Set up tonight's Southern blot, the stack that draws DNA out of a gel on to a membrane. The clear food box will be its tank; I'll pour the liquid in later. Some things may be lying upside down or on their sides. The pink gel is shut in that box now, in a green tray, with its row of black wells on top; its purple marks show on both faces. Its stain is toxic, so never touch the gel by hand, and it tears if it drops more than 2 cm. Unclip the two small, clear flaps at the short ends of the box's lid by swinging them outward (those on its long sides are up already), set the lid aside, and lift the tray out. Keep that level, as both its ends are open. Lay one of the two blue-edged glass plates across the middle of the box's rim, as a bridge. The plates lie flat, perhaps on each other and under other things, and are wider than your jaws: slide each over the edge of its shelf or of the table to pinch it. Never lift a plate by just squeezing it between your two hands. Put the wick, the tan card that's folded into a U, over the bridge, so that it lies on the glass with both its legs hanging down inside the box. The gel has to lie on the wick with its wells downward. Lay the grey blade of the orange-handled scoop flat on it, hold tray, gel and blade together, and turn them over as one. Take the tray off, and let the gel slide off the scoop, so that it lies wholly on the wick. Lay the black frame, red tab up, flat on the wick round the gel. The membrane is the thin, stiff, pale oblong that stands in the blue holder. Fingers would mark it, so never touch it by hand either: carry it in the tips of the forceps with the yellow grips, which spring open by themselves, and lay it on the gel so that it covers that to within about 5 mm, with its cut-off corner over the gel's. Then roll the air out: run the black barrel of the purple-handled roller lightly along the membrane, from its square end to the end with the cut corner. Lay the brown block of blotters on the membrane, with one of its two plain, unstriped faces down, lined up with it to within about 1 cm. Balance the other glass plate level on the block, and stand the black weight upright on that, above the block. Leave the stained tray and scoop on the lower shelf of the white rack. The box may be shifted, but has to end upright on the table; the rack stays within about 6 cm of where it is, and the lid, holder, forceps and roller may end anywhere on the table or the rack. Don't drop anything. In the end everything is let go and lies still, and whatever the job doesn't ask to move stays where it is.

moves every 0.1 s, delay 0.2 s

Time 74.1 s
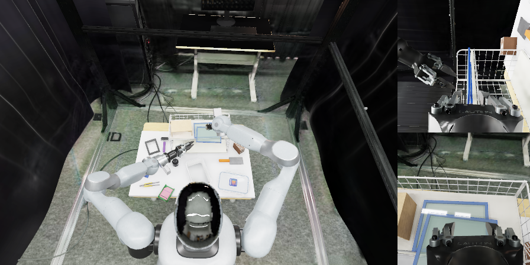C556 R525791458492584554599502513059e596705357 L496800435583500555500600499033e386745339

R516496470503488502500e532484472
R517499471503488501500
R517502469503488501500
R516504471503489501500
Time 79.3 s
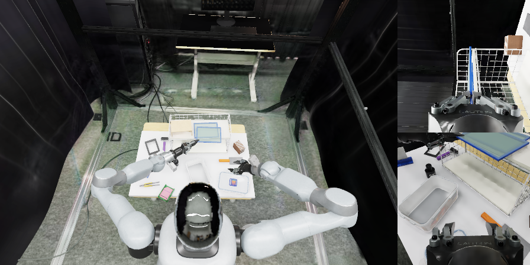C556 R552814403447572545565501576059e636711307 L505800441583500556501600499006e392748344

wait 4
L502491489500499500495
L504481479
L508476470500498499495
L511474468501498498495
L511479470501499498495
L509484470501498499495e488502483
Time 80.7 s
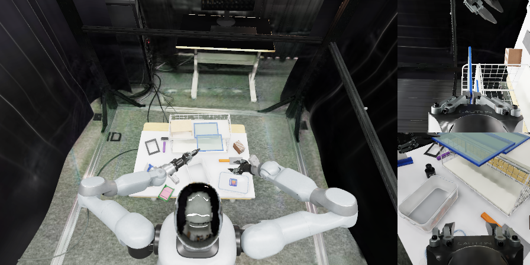C556 R552814403447572545565501576059e636711307 L506794421579502562499600498006e382745333

L497514471500495499495
L496517474501496499495
L495513484501497499495
L493515486501496499495e500514489
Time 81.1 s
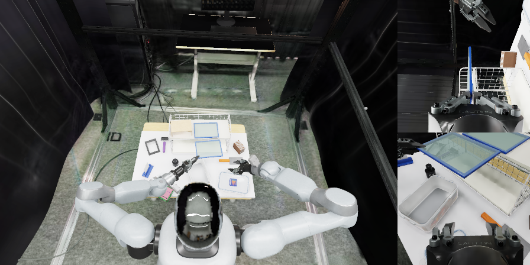C556 R552814403447572545565501576059e636711307 L505798409574501567500600498006e379748328

L492518485502495499495e501518487
L491519487501495499495
L491517490502495499495
L492519487502495499495
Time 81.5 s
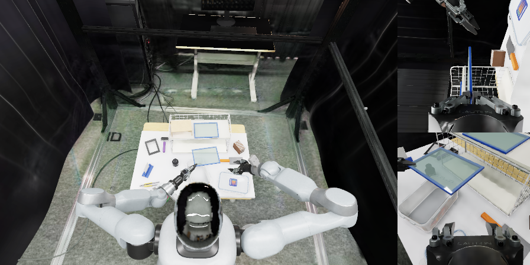C556 R552814403447572545565501576059e636711307 L501808402570502571500600498006e379754324

L493520486501496500495
L492520486501496500495
L492519487501496499495e504518486
L493520487501496499495e504518485
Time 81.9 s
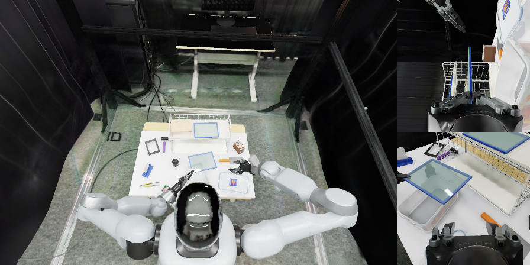C556 R552814403447572545565501576059e636711307 L497818396565501576500600498006e380760320

L495507497502497499495
L497503499502498500495
L496504498502498499495
L497507496501498499495
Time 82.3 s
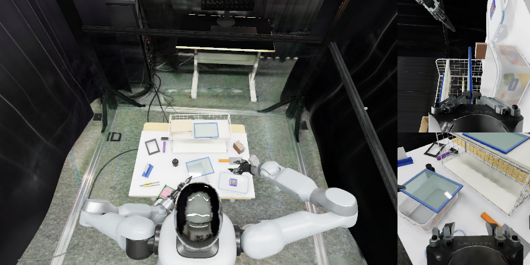C556 R552814403447572545565501576059e636711307 L494826391562502579500600498006e382765316

L497505498e502509491
L498501499502498499495e502508490
L497500501
L498499502
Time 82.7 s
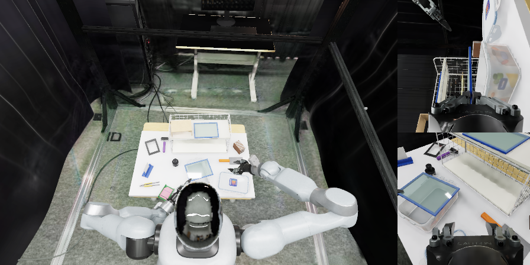C556 R552814403447572545565501576059e636711307 L493830388560502580500600498006e382768313

L498499502502499500495
L499499501
L499498501501498499495e502506492
L500497502e501506492
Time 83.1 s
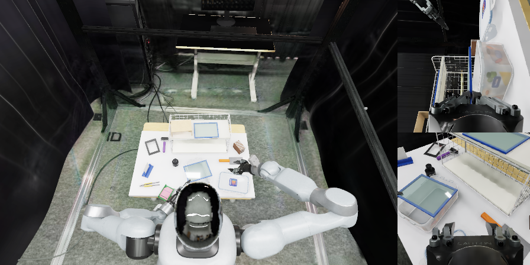C556 R552814403447572545565501576059e636711307 L492832387559502581500600498006e383769312

L501496503
L501493505
L501494504
L501494504
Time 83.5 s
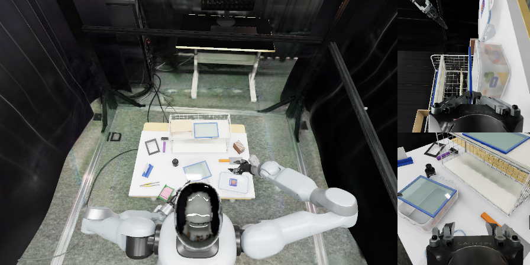C556 R552814403447572545565501576059e636711307 L491833386558502582500600497006e383771309

L500495504
L501495503
L501496503
L501497502
L500499501
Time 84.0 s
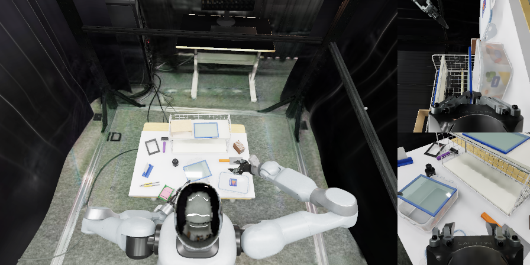C556 R552814403447572545565501576059e636711307 L491832387557501582501600498006e383771309

hold
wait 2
L499503500
L499506499
L499508499
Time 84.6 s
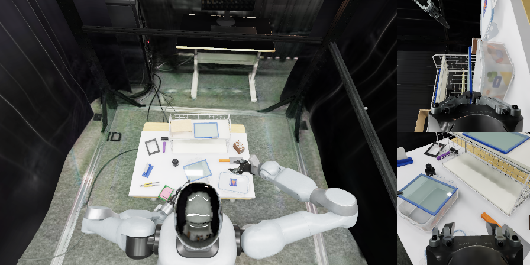C556 R552814403447572545565501576059e636711307 L491832387558500582501600499006e383771310

L499508498
L499507499
L499508499
L499506499e501504491
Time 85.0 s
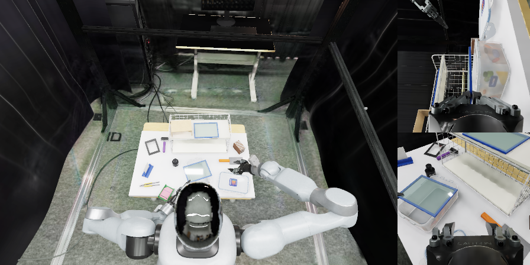C556 R552814403447572545565501576059e636711307 L491834387558500582501600499006e384772309

L499504499e499503491
L499502500
L499502500499500501520
L499502499499500501520
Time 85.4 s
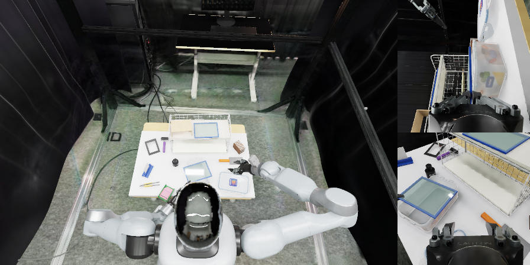C556 R552814403447572545565501576059e636711307 L491835387558500582501600499006e384774308

L499502499499500500517
L499503499499500501505
L499503499
L499502499
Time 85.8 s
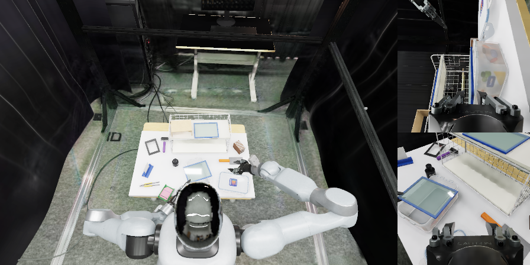C556 R552814403447572545565501576059e636711307 L491835387558500582501600499024e384773308

hold
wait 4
L493500487
L485500474
L486502476
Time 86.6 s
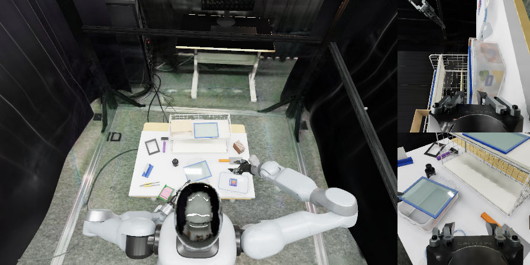C556 R552814403447572545565501576059e636711307 L491835386558501582500600499024e383773307

L493487476
L497472472499500499500e484482478
L498468492491500499507e480473482
L497466521486498498507
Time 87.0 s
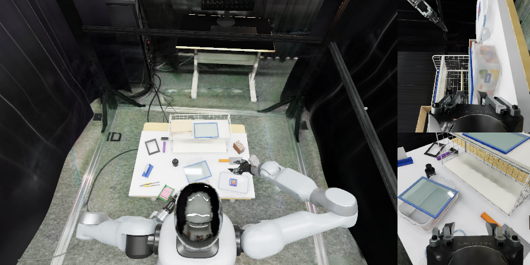C556 R552814403447572545565501576059e636711307 L486833376558502582500600498024e379768303

L497458540485497497513
L499464539483498498509
L499461542483499498513
L499463541483499498509
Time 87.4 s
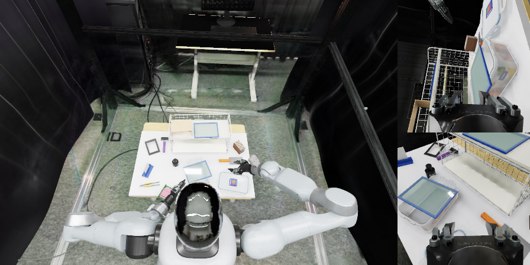C556 R552814403447572545565501576059e636711307 L484822383555521581500597475035e372756300

L498462542483498498513e496485506
L498463541483498498509e499492510
L497462543484498498513
L497464544483498498509
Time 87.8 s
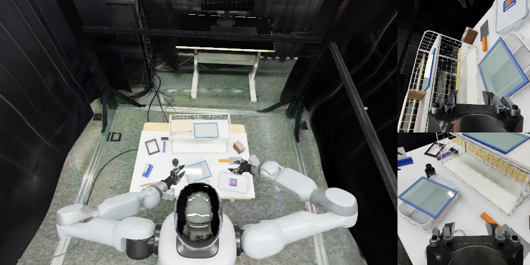C556 R552814403447572545565501576059e636711307 L483811399554543573501586449049e369747304

L494466545483498499513
L493465547483497499509
L493467547483497499513
L493467547483497499509e523498549
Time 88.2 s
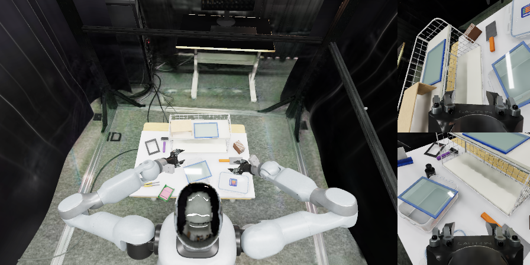C556 R552814403447572545565501576059e636711307 L483798415553561559502568427063e372745315

L491469547482496499513e526494551
L493468548482496498509
L492474545483496498512
L491483541483496499508
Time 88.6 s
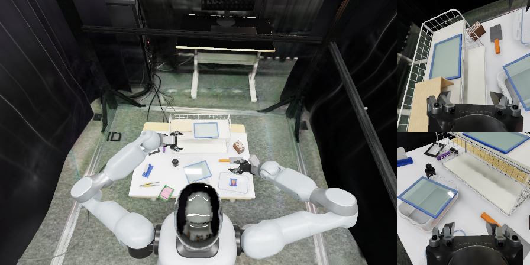C556 R552814403447572545565501576059e636711307 L482786431551575542504547412077e382743334

L493493529487497499506
L494497528489497499509
L494502526487498499508
L496500527488498499506
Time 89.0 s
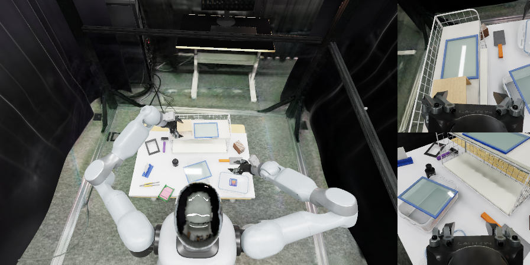C556 R552814403447572545565501576059e636711307 L481779444551581528506529405086e394736349

L494501518493497500500
L495502514495497500508e515483512
L496502512494499500508e518481513
L496502514494499500506
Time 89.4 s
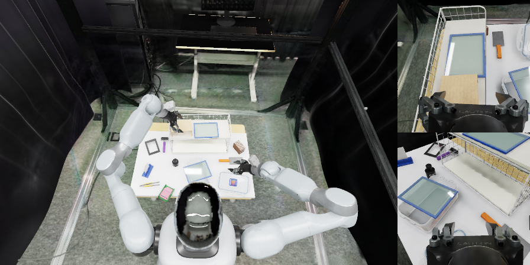C556 R552814403447572545565501576059e636711307 L480780452550585516508513401095e406730359

L496503512495498500500
L497501510496498500500
L498500508497499500500
L498500508497499500500e515488507
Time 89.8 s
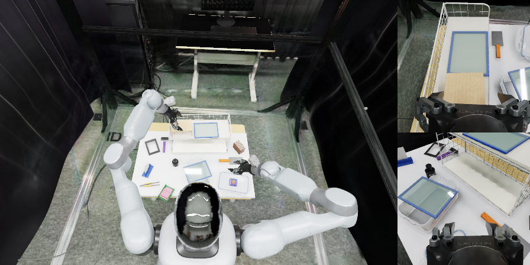C556 R552814403447572545565501576059e636711307 L480781456550586510509506401100e413726363

L498501508497499500500e517487507
L497500508497499500500
L497501505
L498499504
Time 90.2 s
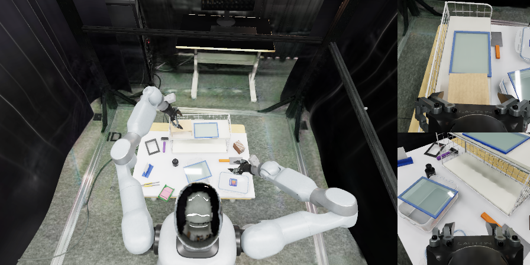C556 R552814403447572545565501576059e636711307 L480781458550586505509501400100e421722367

L499498502
L501498501
L501498500
L501498500
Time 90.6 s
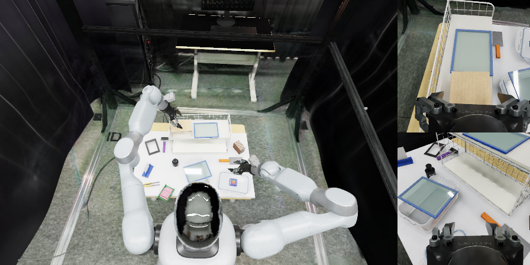C556 R552814403447572545565501576059e636711307 L479782459550586505510500400100e424721368

hold
hold
hold
hold
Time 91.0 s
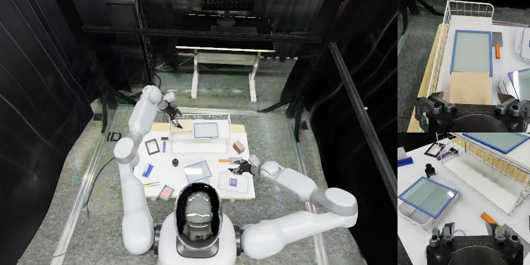C556 R552814403447572545565501576059e636711307 L479781459550586505510500400100e424721368

L505508501
L508515501
L511518499
L509514499
L507510500
L506509500
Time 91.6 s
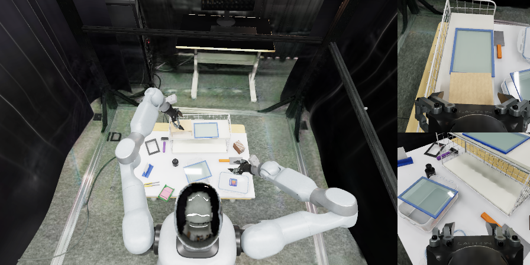C556 R552814403447572545565501576059e636711307 L481786460550586505510500401100e424723368

L505507501
L504507501e502496501
L504507501e502496501
L500507501
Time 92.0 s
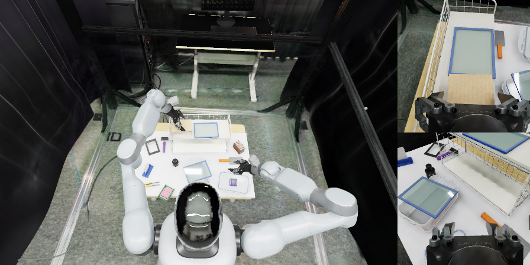C556 R552814403447572545565501576059e636711307 L484789459551586505510500400100e426725368

L503506501
L503505500
L502503500499499500473
L500501500500499500473
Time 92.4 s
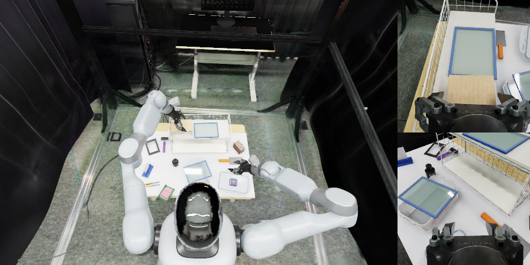C556 R552814403447572545565501576059e636711307 L485791460550586505510500400100e426724368

L500501500500500500479
L500501499500500500487
L501502499500500500487
L501501500500500500487
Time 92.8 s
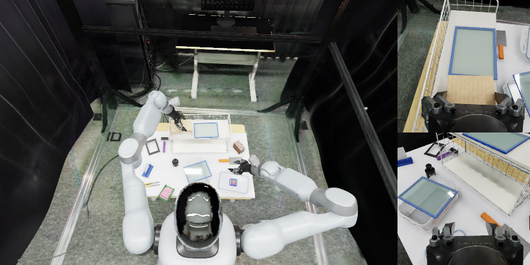C556 R552814403447572545565501576059e636711307 L485791460550586505511500401087e426724368

hold
hold
hold
hold
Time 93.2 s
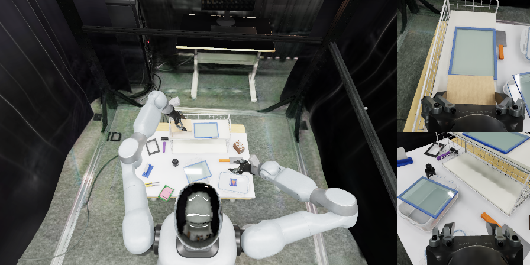C556 R552814403447572545565501576059e636711307 L485791460550586505511500401087e426724368

L501488497500499500490
L502475495500497500490
L508471486501492500490
L514475476502487499490
L514486475501492499490
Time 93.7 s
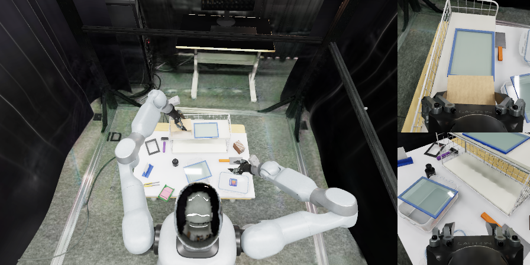C556 R552814403447572545565501576059e636711307 L485786458549587507516499401087e422722367

L517486473501493499490e473465483
L517485472501488500490e478428478
L505489474501489502490e486427479
L505496467499487503490e495428476
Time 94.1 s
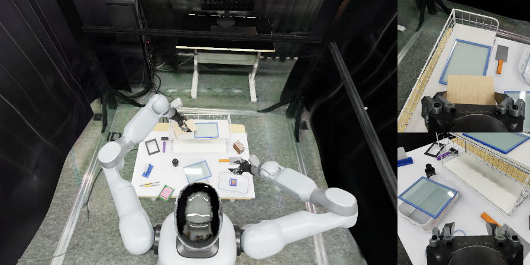C556 R552814403447572545565501576059e636711307 L491779450551585517532500405087e408715360

L505495465499485503490
L506495473500491502490
L507499474500490501490
L508498474500483500490e500473484
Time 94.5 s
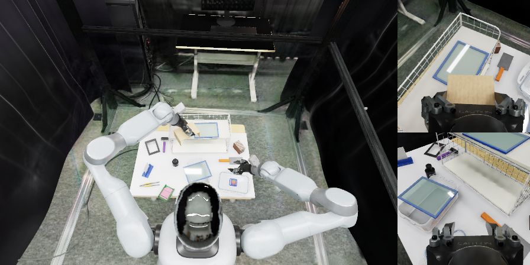C556 R552814403447572545565501576059e636711307 L494774440545585527550501413087e404689351

L513499470501483500490
L511506470500484501490
L509511473500484500490e509482495
L510511478501483500490e516480498
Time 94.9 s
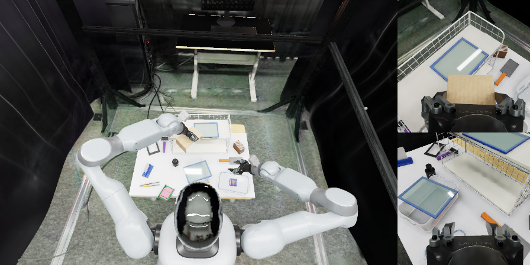C556 R552814403447572545565501576059e636711307 L496775431537585538570501428087e404681347

L505521481500483501490
L504525484500483500490
L503529485500483500490
L503530485500483501490
